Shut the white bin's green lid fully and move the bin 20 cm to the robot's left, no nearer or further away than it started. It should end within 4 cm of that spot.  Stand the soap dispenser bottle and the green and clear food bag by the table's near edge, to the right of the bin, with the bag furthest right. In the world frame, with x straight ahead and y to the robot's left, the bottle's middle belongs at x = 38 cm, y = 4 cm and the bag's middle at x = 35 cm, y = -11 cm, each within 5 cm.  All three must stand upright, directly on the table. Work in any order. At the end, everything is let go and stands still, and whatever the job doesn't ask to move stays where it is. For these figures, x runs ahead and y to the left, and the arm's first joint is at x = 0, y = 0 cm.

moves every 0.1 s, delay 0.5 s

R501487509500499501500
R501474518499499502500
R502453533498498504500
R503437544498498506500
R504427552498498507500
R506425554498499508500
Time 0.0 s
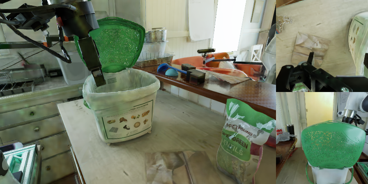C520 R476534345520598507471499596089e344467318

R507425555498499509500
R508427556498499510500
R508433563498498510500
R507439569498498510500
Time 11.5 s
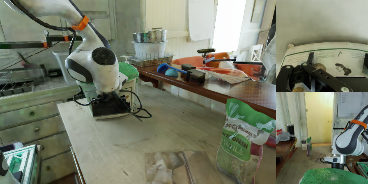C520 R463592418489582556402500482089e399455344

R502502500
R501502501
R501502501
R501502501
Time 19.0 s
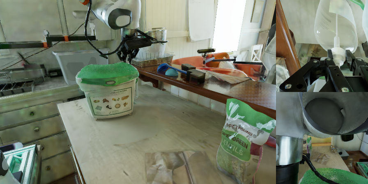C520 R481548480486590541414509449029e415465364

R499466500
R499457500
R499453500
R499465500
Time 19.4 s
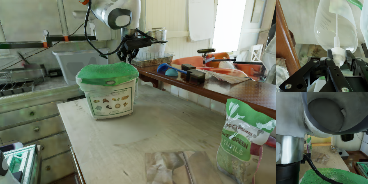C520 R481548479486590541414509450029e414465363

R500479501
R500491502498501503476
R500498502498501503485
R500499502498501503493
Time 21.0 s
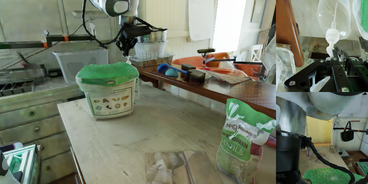C520 R481535479487590542415512448022e412463360

R500500500500500500511
hold
hold
hold
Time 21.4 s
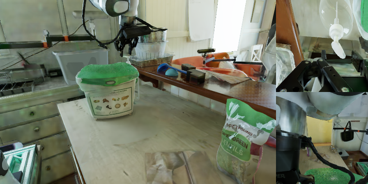C520 R481535479487590542415512448060e412463360

hold
hold
hold
hold
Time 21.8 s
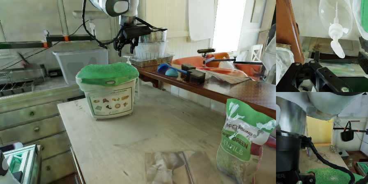C520 R481535479487590542415512448072e412463361

hold
R501510501499500501500
R502520502499500502500
R503530503498501504500
R504537505497501504500
R504535506498501504500
R505531507499501503500
R505519507500501502460
R505509507501501501460
R504502508501501500460
R504499508502501499460
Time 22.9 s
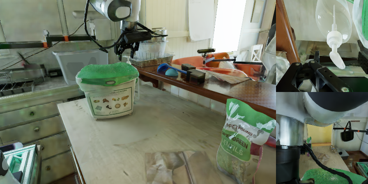C520 R481544478483591539415506448072e414464362

R504499508502501499460
R504500507502501500462
R503500506501500500472
R503501505501500500474
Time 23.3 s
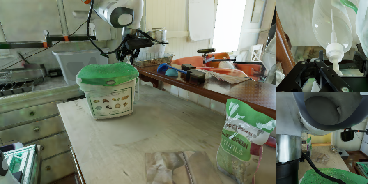C520 R481548478482591537414504448048e416466364

R502501505501500500474
R501501504501500500474
R501501502
hold
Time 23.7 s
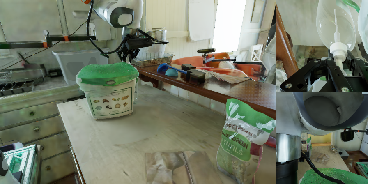C520 R481548479483591538414505449027e416466364

hold
hold
hold
hold
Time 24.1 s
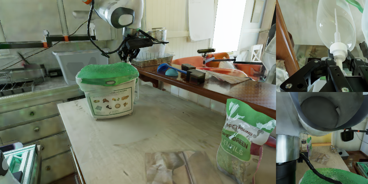C520 R482548480483591539414505449027e417466365

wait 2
R499484500
R499467500
R499457500
R496452497
R494463494
R494475491497500502490
R494485490496501502490
R494490490496501502490
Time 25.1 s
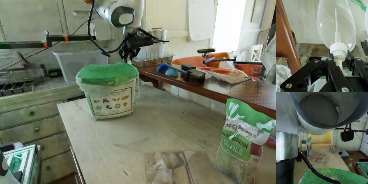C520 R483544481484590540414507449027e417466365

R495491490496501502490
R495491490497500501490
R497492491
R498494492
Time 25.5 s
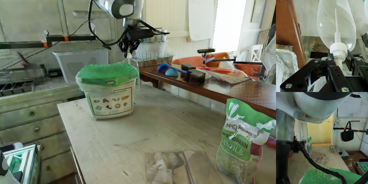C520 R483537482483590541415508449027e417466364

R499497494
R500499496
R500501498
R500503499
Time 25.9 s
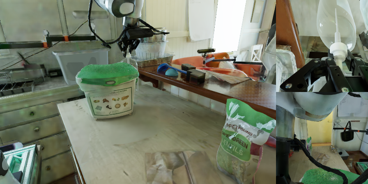C520 R482535481482590540414505449027e416466364

R500503499
R500502500
R500502500
R500502500
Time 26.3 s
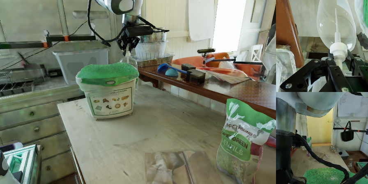C520 R482534480482590539414505449027e416465363

hold
hold
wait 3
R500482501
R500464501503500500490
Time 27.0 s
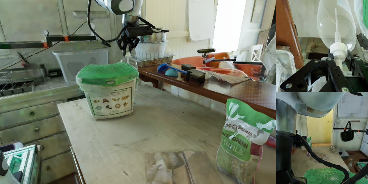C520 R482535480482591539414505449027e415465363

R500437501504500500490
R499416500506500500490
R499403500507500500490
R499400501507500501490
R498401501508500502490
R498404501508500503490
R495425478506499503490
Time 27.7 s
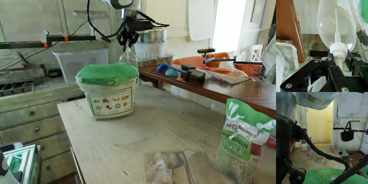C520 R482522480484590541414508449027e414464362

R491444456505499504490
R487469434502499504490
R482486420501498504490
R477497411501497503490
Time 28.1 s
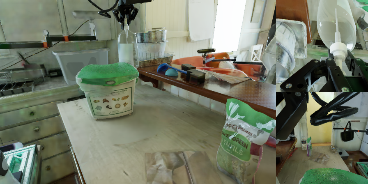C520 R482492477487588547414513451027e412462359

R472504407501497503490
R470506406501497502490
R469507407501497502490
R468506409502497502490
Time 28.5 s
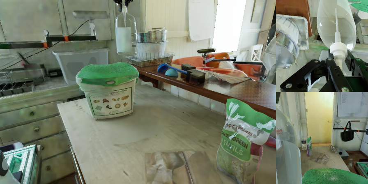C520 R482478461486587547413513452027e408459352

R469506411502497501490
R471513414502497501490
R473520416502497501490
R477540425500497500490
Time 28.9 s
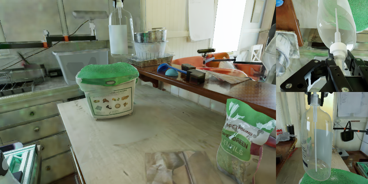C520 R478479432485589544413510452027e393455340

R480556433499496499490
R484575453499496499490
R488586470499497499490
R494593487499498498490
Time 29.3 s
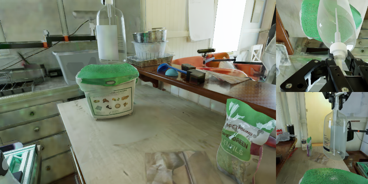C520 R471481404484588544413507452027e379455330

R497596496499498497490
R500589500500498496490
R500581502500498496490
R501563503500498496490
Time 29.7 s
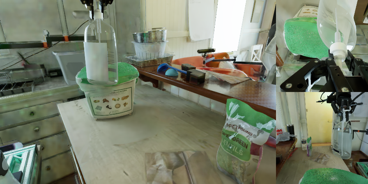C520 R466499386481589541413504451027e369456324

R501547503500498496490
R503533504501498495490
R505526505501498496490
R506522506502498496490
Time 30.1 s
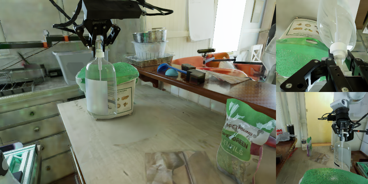C520 R465528384480590539413502450027e365457323

R507521506502498496490
R507514507502498497490
R507508507502498497490
R508502508502499497490
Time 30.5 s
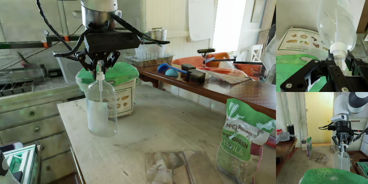C520 R464542383480591538413502450027e365457323

R508499508502499497490
R508498508502499497490
R508498508502499497490
R506498507502499498490
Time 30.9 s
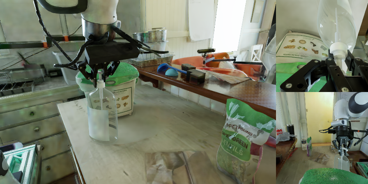C520 R464547383481591537414502450027e366457323

R504498506
R503499504
R502499503
R502499501
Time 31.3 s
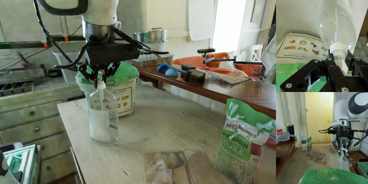C520 R465548383482591537414504450027e366457323

R501498500
R501498500
R501498500
hold
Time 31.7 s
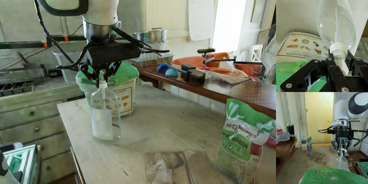C520 R465548385483591538414505449027e366457323

hold
hold
hold
hold
R499500499500500501540
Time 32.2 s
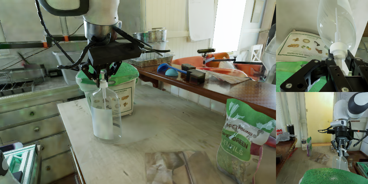C520 R466547385483591539414506449027e367457323

R499499499500500501540
R499499499500500501540
R498500499500500501540
R498501499500500501531
R498501499500500501522
R498501499500500501512
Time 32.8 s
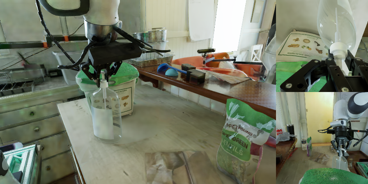C520 R466547385483591539414506449035e367457323

R498500499
hold
hold
hold
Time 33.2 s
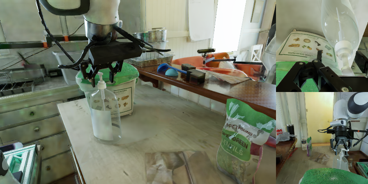C520 R466547385483591539414506449073e367457323

hold
hold
hold
hold
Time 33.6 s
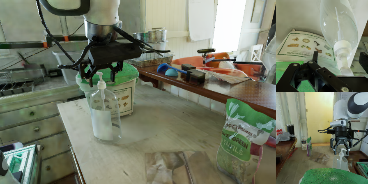C520 R466547385482591538414505449076e367457323

R503485493498501499500
R506471487497502499500
R516452475493504498500
R524440465490506498500
R544454459487507497490
R562474458486507497490
R576496459486507499492
R585511461486506501500
R590517463486506501500
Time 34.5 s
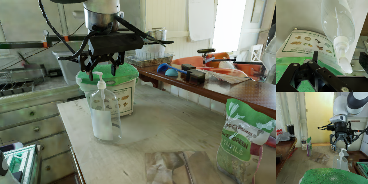C520 R469536381483591537413504451076e368457324

R593518464485506501500
R595516465485505499500
R595514465486505498500
R595512465486505498500
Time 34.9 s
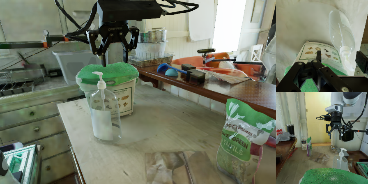C520 R486528369490595530410504457065e376455327

R595511464486505498500
R595511464486505498500
R593511465486505498500
R585510468486504499500
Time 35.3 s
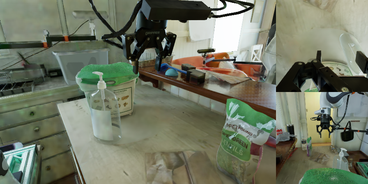C520 R511533358491598520407499463065e398455333

R578509472487504499500
R563506479489503500500
R551504484490503499500
R535501490492502499500
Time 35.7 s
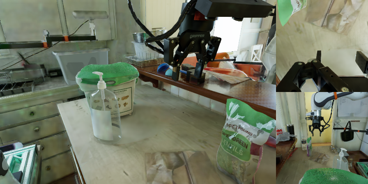C520 R536536348495599511405498469065e420462337

R522499495493502499500
R513497498495502499500
R509496499495502499500
R506497499496502499500
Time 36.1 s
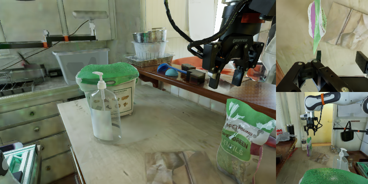C520 R554539340495600504404496472065e436472339

R505498499496501499500
R504500500496501500500
R503501502
R502501503
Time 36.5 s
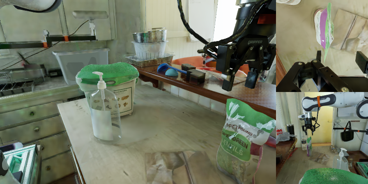C520 R558539339495600503404496472065e442477340

R501501503
hold
hold
hold
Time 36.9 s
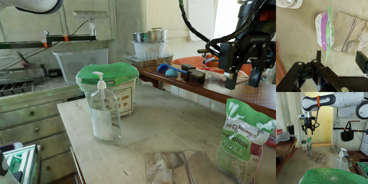C520 R559538338496600499404496473065e443477340

hold
R501509497
R503519495501501500500
R505528493
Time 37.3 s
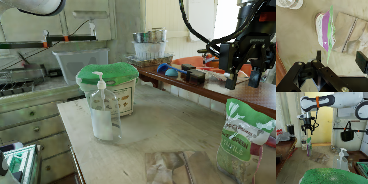C520 R560539339496600498404495474065e444479341

R507535492501502499500
R509538492501503498500
R510538493501503498500
R509534494501502497500
R508529495502502497500
R506519497502502497460
R504511499502501497460
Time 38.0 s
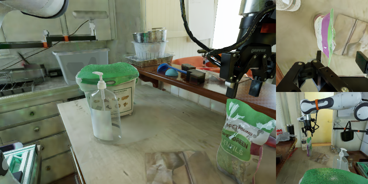C520 R561547337494600498403493475065e446480340

R503505501502501497460
R503503502503501497460
R503503502503501497460
R503503502503501497468
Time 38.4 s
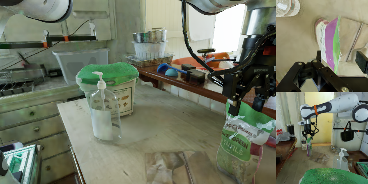C520 R562555335493600497403493477063e447482340

R501503503503500498478
R499501503503500499488
R498501504502500499493
R498501503502500499494
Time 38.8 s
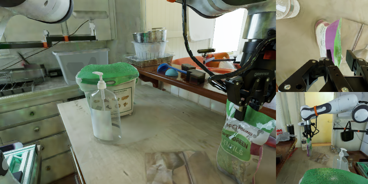C520 R563556334494600497403493477023e448482340

R498501503501500500495
R498501502501500500495
R499501502
hold
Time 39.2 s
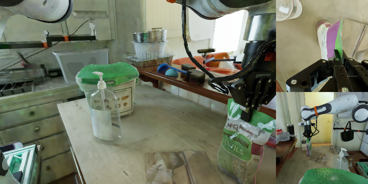C520 R564557334496600498403495478006e447482340

hold
hold
R496487499
R492474498
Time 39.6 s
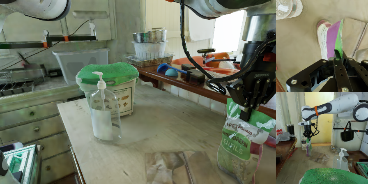C520 R563557335496600499403496478006e446481340

R490467497
R487463497
R488471496
R491482496
R493491496498499503495
R495496495498499503495
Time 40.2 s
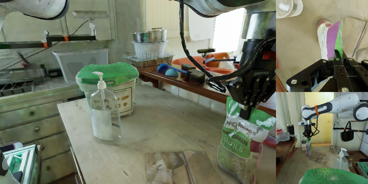C520 R563553335497600500403497478006e445480340

R496497495498499503495
R497496495498500502495
R498496495
R500495495
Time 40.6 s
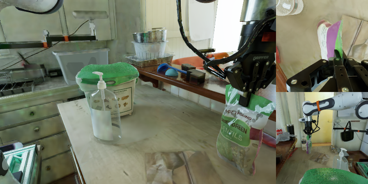C520 R561547336498600501402498478006e443477339

R501496495
R502497495
R502499496
R502500497
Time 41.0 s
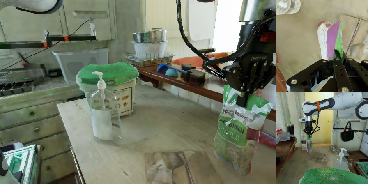C520 R560547336496600501403496478006e443477339

R502502499
R502502500
R502502500
R501502500
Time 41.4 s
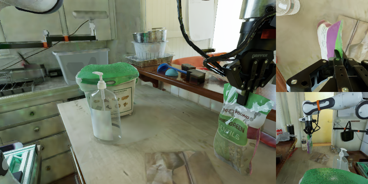C520 R560546335496600500403496478006e443477339

hold
hold
hold
hold
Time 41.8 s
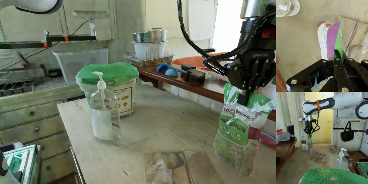C520 R560546335496600499403496478006e443477339

R483497503
R465496505
R436493509
R414489513
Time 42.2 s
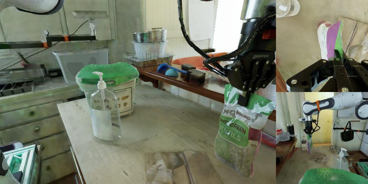C520 R560546334496600499403496478006e441476339

R397489515
R386491517502500498495
R381498517502500497495
R381504518502500497495
R382511518502500496495
R384514519502499495495
